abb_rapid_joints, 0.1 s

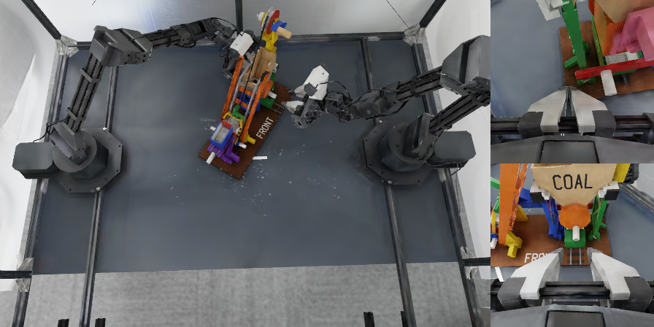R joints -20 -3 64 25 -33 -13, 152 -141 93, 46 73 -50, 84 -54 -1, 36. L joints 44 49 -20 -56 60 120, 296 -48 21, -36 -67 -65, -77 61 -20, 1. Camera -319 -13 968, 30 1 -95, -2 -100 -1
T_ROB_R: MoveAbsJ [-20.0,-3.1,63.5,24.7,-33.0,-13.4], vmax, fine, tool0;
T_ROB_R: g_MoveTo 35.6;
T_ROB_L: MoveAbsJ [44.2,49.2,-19.8,-55.9,59.6,119.5], vmax, fine, tool0;
T_ROB_L: g_MoveTo 1.1;

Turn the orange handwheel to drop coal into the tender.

T_ROB_R: MoveAbsJ [-19.8,-1.0,61.8,25.5,-34.1,-13.8], vmax, fine, tool0;
T_ROB_R: g_MoveTo 34.9;
T_ROB_L: MoveAbsJ [44.3,50.2,-19.5,-55.1,59.4,119.3], vmax, fine, tool0;
T_ROB_L: g_MoveTo 0.9;
